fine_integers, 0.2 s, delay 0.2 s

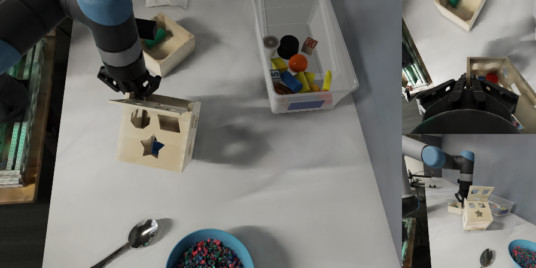R 423 -158 153, 0 1 -100, 96 -26 0, 10. Camera 542 -604 841, 2 45 -89, 100 -6 -1
42330,-15758,15251,-24947,-19029,-109,1034

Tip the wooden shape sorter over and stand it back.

39629,-15472,13445,-24826,-21257,2649,0
